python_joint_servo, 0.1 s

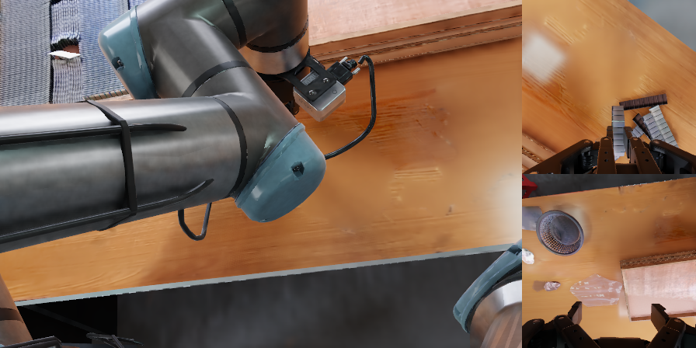R joints 46 -127 112 -96 -70 -41, 374 -361 412, 48 1 -88, -2 100 0, 88. L joints 37 -85 127 -132 -90 -97, 362 49 57, 0 0 -100, -70 72 0, 17. Camera 7 5 713, 39 10 -91, 4 -100 -9
right.servo_j([0.802, -2.222, 1.947, -1.668, -1.228, -0.721])
right.gripper.move(0.088)
left.servo_j([0.638, -1.489, 2.225, -2.309, -1.568, -1.696])
left.gripper.move(0.017)

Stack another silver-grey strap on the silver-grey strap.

left.servo_j([0.786, -1.584, 2.317, -2.305, -1.568, -1.919])
left.gripper.move(0.007)
